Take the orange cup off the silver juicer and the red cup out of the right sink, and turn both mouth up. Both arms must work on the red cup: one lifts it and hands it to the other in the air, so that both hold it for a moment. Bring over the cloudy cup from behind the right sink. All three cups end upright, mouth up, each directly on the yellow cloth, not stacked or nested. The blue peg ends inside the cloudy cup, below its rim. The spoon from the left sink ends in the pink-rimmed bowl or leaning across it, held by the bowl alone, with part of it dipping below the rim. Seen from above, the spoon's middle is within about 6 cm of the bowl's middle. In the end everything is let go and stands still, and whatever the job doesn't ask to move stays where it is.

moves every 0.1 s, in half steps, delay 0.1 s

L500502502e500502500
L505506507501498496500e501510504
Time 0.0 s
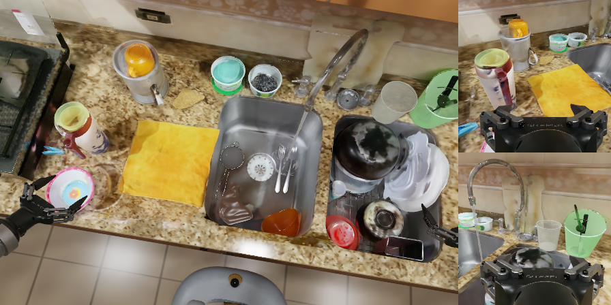C571 R637711295479531593597497523102e602724160 L401709300541557571586502449102e386681160

L511512517503498491500e499520508
L518518524502498488500e500530514
L525524531504496485500e499540518
L534528537504496483500e502548524
L545532544503496481500e501554530
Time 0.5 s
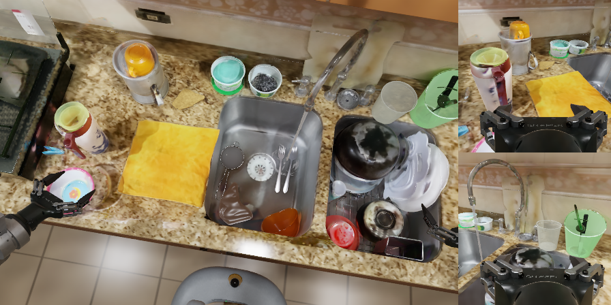C571 R637711295479531593597497523102e602724160 L407715308545550574587493452102e386689164

L554536552503496477500e499558536
L565538555502498475500e501562544
L575538557503500477500e502564550
L588536562501502478500e503564558
L600534562499502478500e504562566
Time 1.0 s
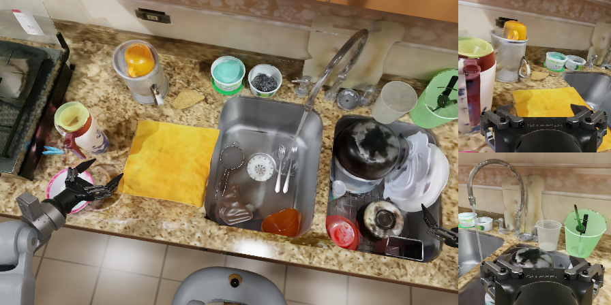C571 R637711295479531593597497523102e602724160 L426725323552539576585476453102e387704177

L610532560499504478500e505560570
L622530556497508480500e505556576
L627526554496508484500e506550582
L635522548496510486500e507544586
L639520540495512491500e509538588
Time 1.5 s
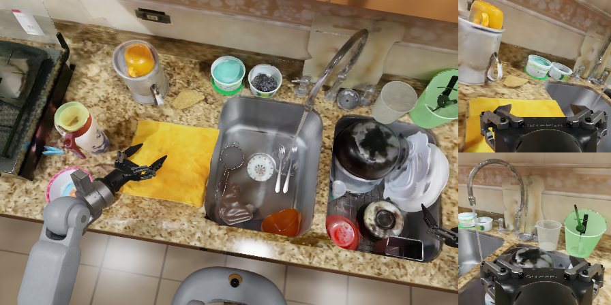C571 R637711295479531593597497523102e602724160 L458732336562533571578462449102e388717196

L636518532495512495500e509532590
L635516522495514497500e509524588
L630518515496514501500e509516588
L621518510497514505500e507510586
L611518501497514507500e508504582
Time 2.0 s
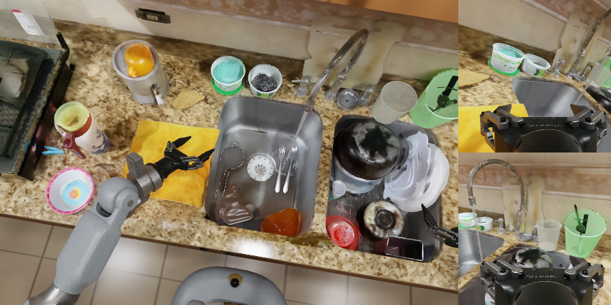C571 R637711295479531593597497523102e602724160 L488736341569535563572460443102e390723216

L597518498497512509500e508498578
L584520493498510510500e507494572
L572522493498510512500e506492566
L560522493498510512500e505490560
L545520493500508512500e504488552
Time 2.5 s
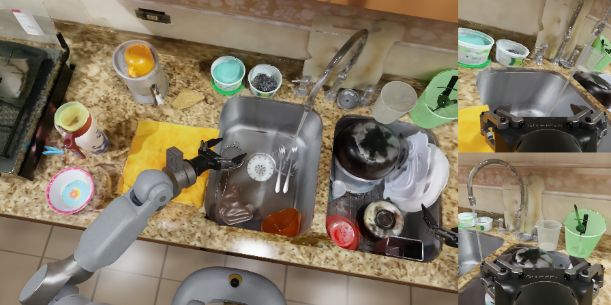C571 R637711295479531593597497523102e602724160 L510741340571544555570466437102e392722234

L536520495500504510500e502488540
L527516494499504508500e503490532
L518510497501504508500e502492524
L506508499e500494514
L502504500e499496504
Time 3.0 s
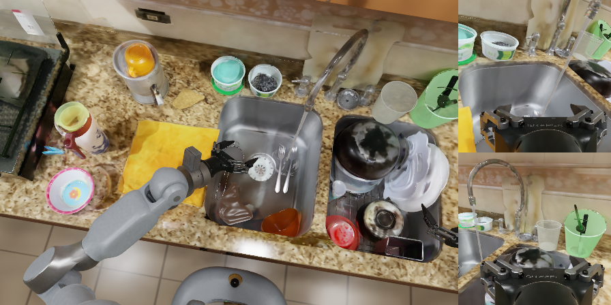C571 R637711295479531593597497523102e602724160 L515744338570548553570470435102e393720242

hold
hold
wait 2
L505510505498498498500e505502505
L526536514489494496500e523512519
L556570520479490493500e550524537
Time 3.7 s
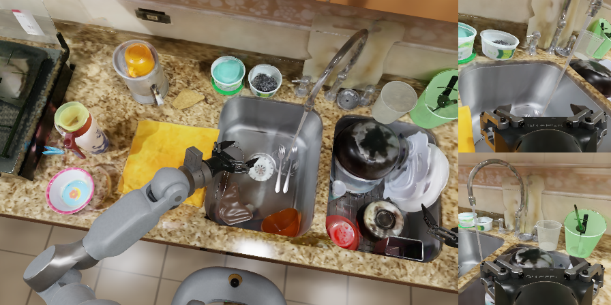C571 R637711295479531593597497523102e602724160 L517747340569548553571467437102e397721245

L584602520473486494500e571530554
L599628515467484499500e589528567
L612646503464486505500e603520578
L607650498468486513500e612508582
L590644492473488520500e611494580
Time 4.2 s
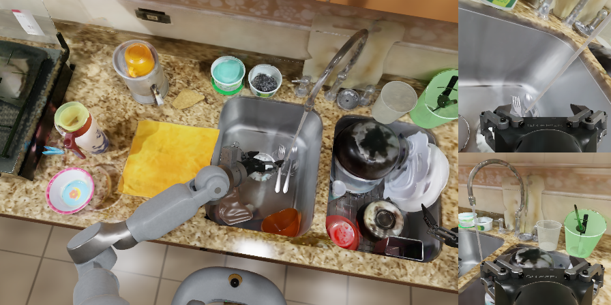C571 R637711295479531593597497523102e602724160 L544778342563563546578452459102e417725260

L568628492480488527500e606484573
L540602500488488528500e594478561
L523572503493492523500e571478544
L505544507496494517500e542484526
L501518506499498506500e518494511
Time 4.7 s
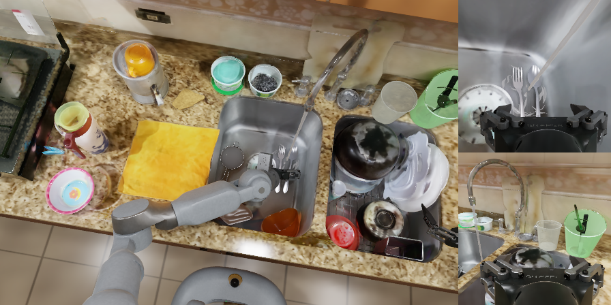C571 R637711295479531593597497523102e602724160 L555800341544579543589465471102e438722274

L502504502
hold
hold
hold
L505508505500500500479
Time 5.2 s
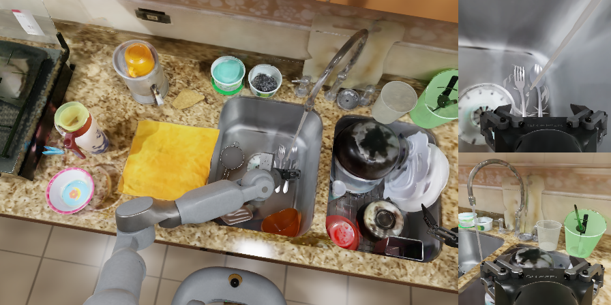C571 R637711295479531593597497523102e602724160 L555801341544579543589465471102e440722275

L510518511500498500479
L512522512500496500464
L512522510500496500475
L510524511500498502464
L512524510500498502475
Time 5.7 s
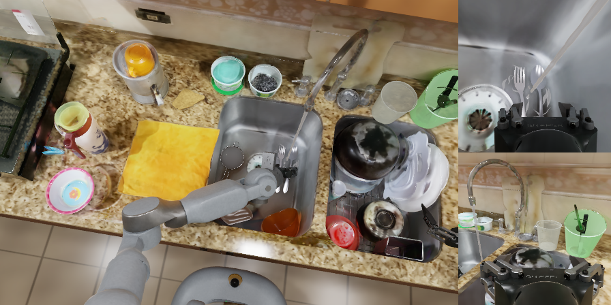C571 R637711295479531593597497523102e602724160 L557806344543579544590466474049e445722275

L512522510500498500470
L510520513500498500482
L508518511500498500484e520492509
L510516511500498500492e518490509
L507514509500500500495
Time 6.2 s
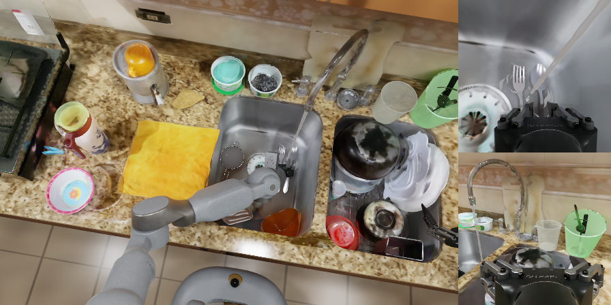C571 R637711295479531593597497523102e602724160 L560811347542579545590466475021e450722276

L509514507
L507514509
L509514509
L507508505500500500479
L502504502500500502479
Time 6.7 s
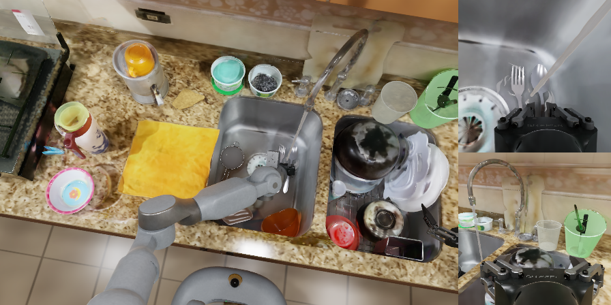C571 R637711295479531593597497523102e602724160 L561814348542579544591466475009e453721276

L502500500502500500489
L504498499500500500493
L504500497500500500493
L504500497500500500493
L500488500
L496476503
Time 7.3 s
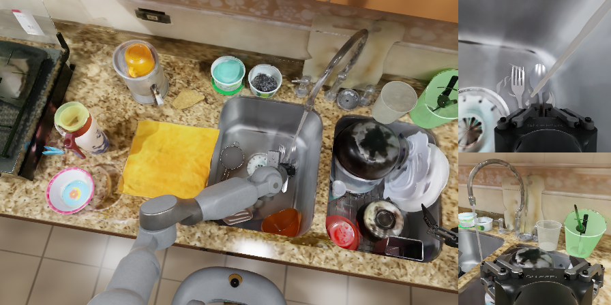C571 R637711295479531593597497523102e602724160 L561814348542579545591466475007e453721277

L495468505
L497466509
L499468504e484482517
L497468505e483482519
L493468509
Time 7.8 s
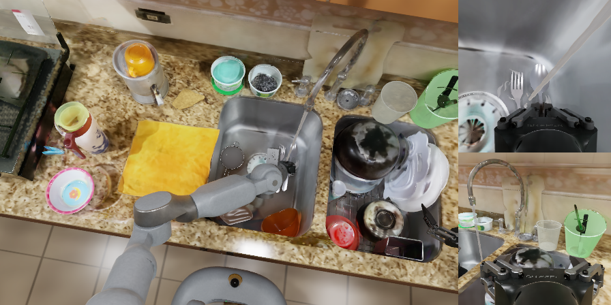C571 R637711295479531593597497523102e602724160 L560806349542579545591466475007e450719279

L497470505
L498480502
L501490504
hold
hold
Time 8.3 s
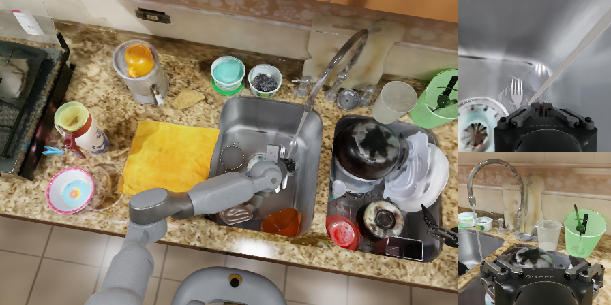C571 R637711295479531593597497523102e602724160 L559803350543579544590465474007e444716281

L497496505e494498501
L489488510499502494493e479492505
L478474517500504490493e457484511
L463462524502506488493e437476514
L458448518501510482493e421468512
L450434516501512478493e404460510
L439418511500512476493e394450506
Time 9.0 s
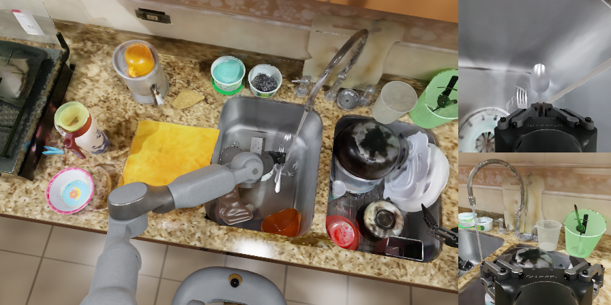C571 R637711295479531593597497523102e602724160 L549793354556572542583453469007e430710282

L435402500500514472493e384440497
L429386484499514468493e377432486
L421374471499514466493e374424472
L418358456499514464493e377418460
L418346442498514462493e380416445
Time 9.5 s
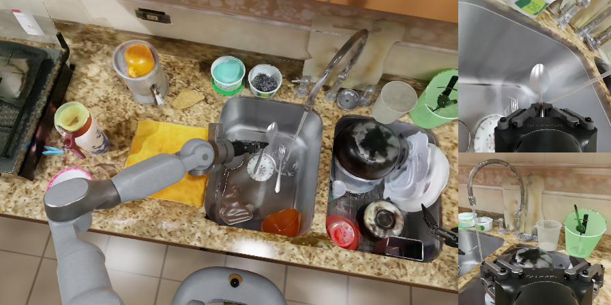C571 R637711295479531593597497523102e602724160 L527758350581548532558428461007e397690274

L419336429498512460493e388416430
L421328419496510460493e399416418
L424322412498510458493e409420409
L428320410499508456493e422426400
L429328408500504458493e436432394
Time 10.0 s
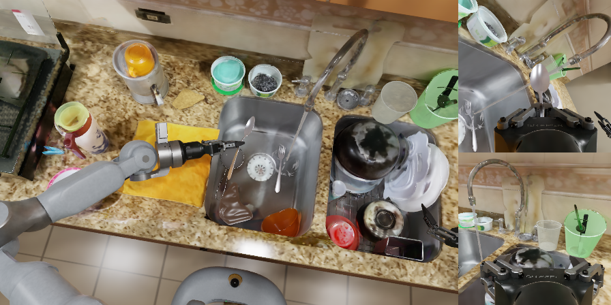C571 R637711295479531593597497523102e602724160 L507717332595517526527412460007e375672256

L436334409500504460493e448440395
L442344414500504462493e461450401
L446360423501502465493e472458407
L453380432503500469493e482466418
L463402445504500473493e488476435
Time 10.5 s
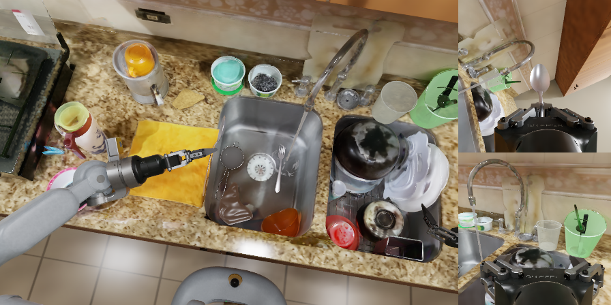C571 R637711295479531593597497523102e602724160 L490677312595482524494409458007e364659231

L474428459503500481493e493484453
L484460476500500490493e496492472
L496484488e499498490
L501496496
hold
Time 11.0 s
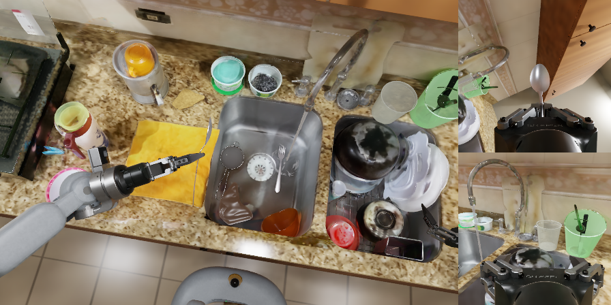C571 R637711295479531593597497523102e602724160 L487669307594475524487410457007e363656223

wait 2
L494506503e500498498
L479522511499496504493e499494492
L461546522498490510493e499486480
L439568527494484517493e499476470
L418588531493482521493e501466464
